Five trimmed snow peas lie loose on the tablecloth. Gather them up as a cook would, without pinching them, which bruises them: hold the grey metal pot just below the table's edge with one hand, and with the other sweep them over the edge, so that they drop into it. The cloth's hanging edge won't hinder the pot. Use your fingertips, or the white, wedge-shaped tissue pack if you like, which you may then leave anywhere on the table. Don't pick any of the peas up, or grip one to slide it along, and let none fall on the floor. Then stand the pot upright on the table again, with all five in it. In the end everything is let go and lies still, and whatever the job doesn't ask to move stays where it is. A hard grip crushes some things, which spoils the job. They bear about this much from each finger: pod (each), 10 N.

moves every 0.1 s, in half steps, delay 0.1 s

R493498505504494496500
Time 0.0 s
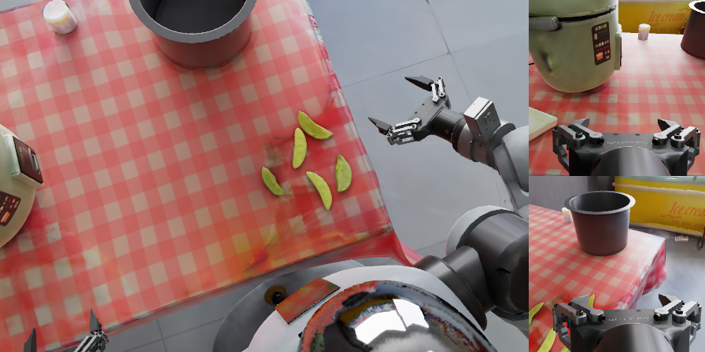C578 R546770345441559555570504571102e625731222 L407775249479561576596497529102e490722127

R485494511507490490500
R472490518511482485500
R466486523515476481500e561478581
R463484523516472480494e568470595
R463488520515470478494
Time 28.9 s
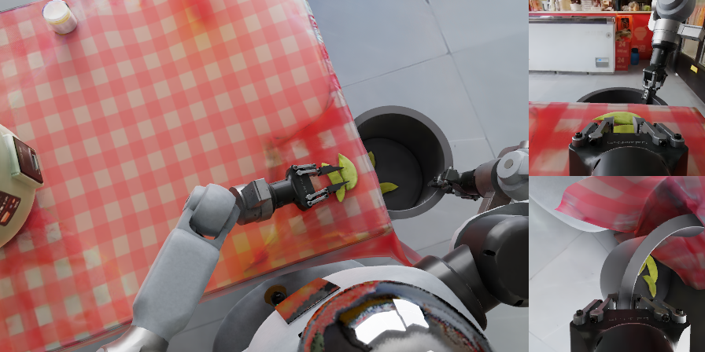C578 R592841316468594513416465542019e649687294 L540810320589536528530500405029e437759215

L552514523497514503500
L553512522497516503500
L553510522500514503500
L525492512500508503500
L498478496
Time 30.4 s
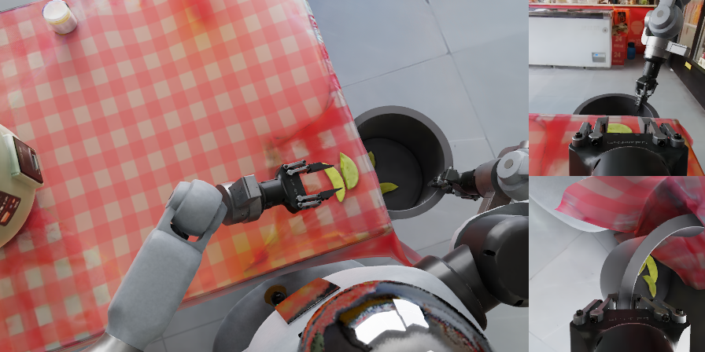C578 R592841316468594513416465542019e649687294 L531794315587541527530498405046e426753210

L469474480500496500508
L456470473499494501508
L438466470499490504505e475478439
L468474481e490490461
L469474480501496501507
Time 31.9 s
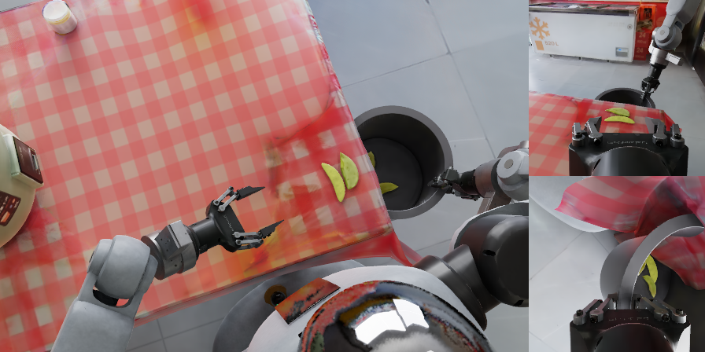C578 R592841316468594513416465542019e649687294 L500773298579546540546498411070e410734179

L465478482500494503500
L474480484500496503507
L475482483499496501507
L471484487500496503505
L478488488
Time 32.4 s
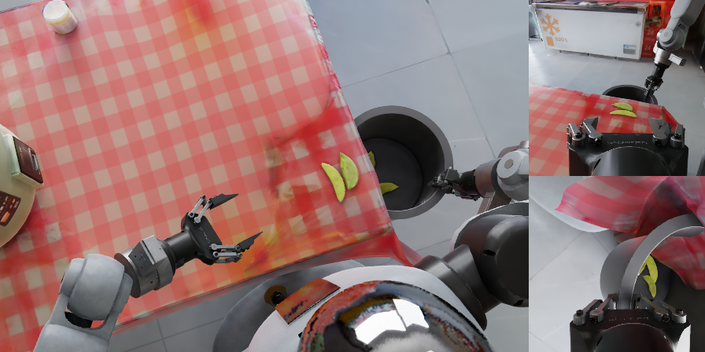C578 R592841316468594513416465542019e649687294 L490767293576548544551498414078e406724170

L481490491499498501500
L486492492
L490494493499498501500
L490496493
L490496493
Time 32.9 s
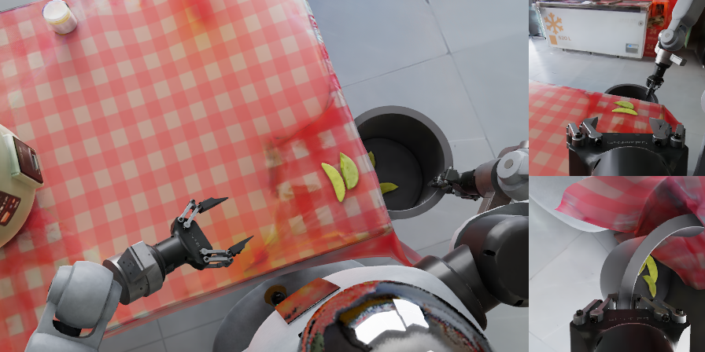C578 R592841316468594513416465542019e649687294 L487765291575549545552498415079e405719167

L490496493501498501500
L490496493
L494498495
hold
hold
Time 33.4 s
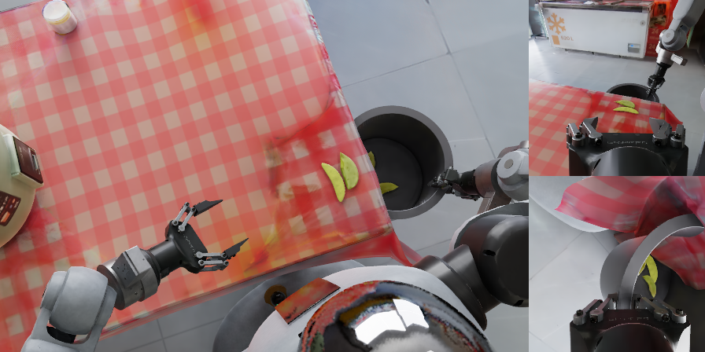C578 R592841316468594513416465542019e649687294 L485764290574549546553499415079e404716166

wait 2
L512514508500502500495
L525528515500504497495
L535538518501506496489
L535544521501506496491
L536544523501506496487
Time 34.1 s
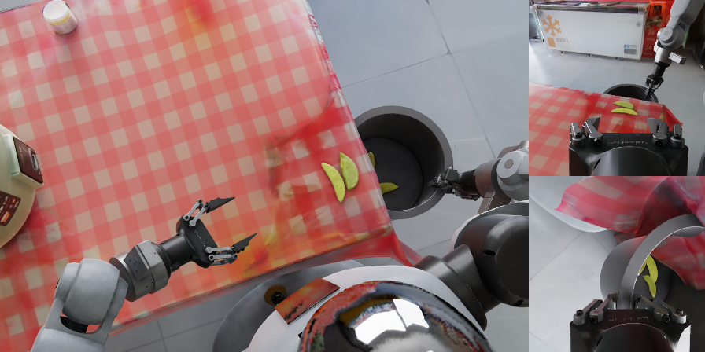C578 R592841316468594513416465542019e649687294 L490769293576547544550499413071e407724170

L536546523500506497491
L536546523500506497488
L536544523501506496492
L535546521501506496488
L536546523500506497491
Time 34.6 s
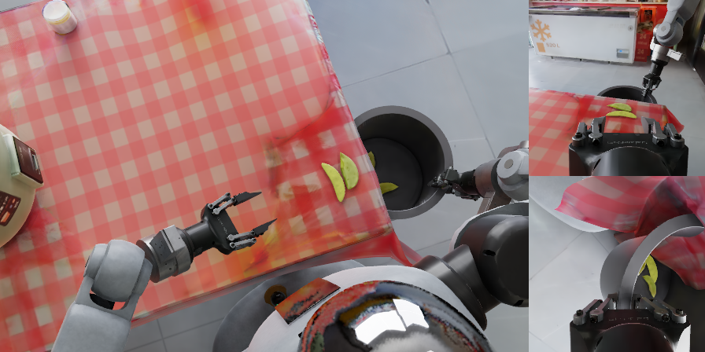C578 R592841316468594513416465542019e649687294 L500779299580544540545499411054e412736179

L536546523500506497488
L536546523500506497492e533544535
L535548521500506497489e534542534
L536546523501506496492
L535550521500506497491
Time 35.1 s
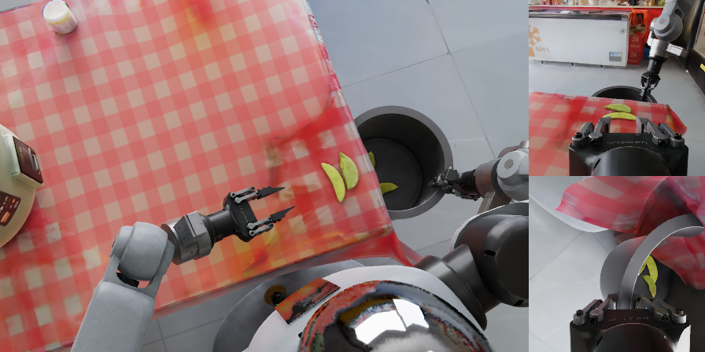C578 R592841316468594513416465542019e649687294 L509790304584541536540499408038e419746187

L535550521500506497495
L538548521501506499500
L536548523501506499500
L535546521
L529544519499504499500
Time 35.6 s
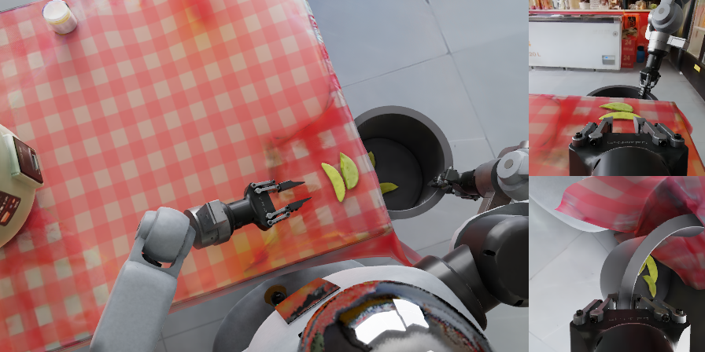C578 R592841316468594513416465542019e649687294 L519800310587538533535500406032e426753197

L522532512
L516528509
L514526508500502500500
L516524506
L512522505
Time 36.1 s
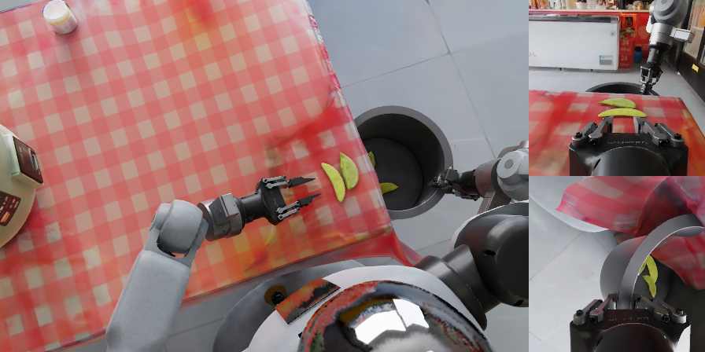C578 R592841316468594513416465542019e649687294 L524807313588537531534499406032e430756202

L510518504
L509514505
L507512504
L507512504
L509512502500502500500e514508505
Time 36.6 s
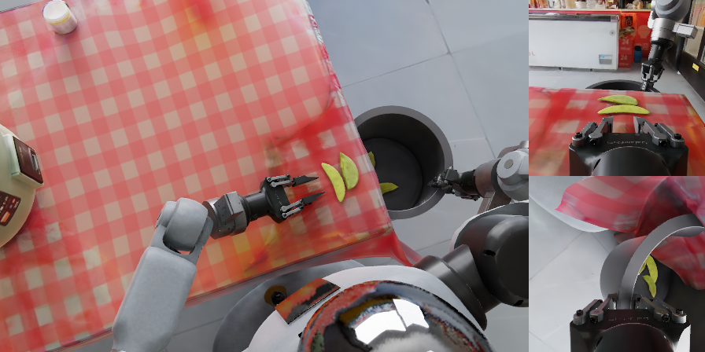C578 R592841316468594513416465542019e649687294 L526810314588537531534499406032e432758204

L509510502e514508505
L503506503
L499504501
hold
hold
